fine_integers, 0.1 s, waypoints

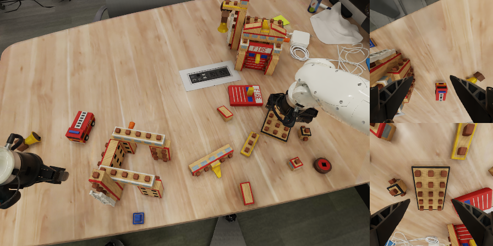R 513 -489 79, 22 -19 -96, 65 76 0, 89. L 457 254 144, 24 -10 -97, 42 91 1, 81. Camera 171 -46 744, 50 -12 -86, -24 -97 0
51303,-48882,7923,9858,26909,-1491,8944,45700,25439,14375,6158,28178,-708,8075

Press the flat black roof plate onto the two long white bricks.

51453,-49061,7967,9976,27200,-1378,9000,45675,25493,14371,6125,28083,-628,8170
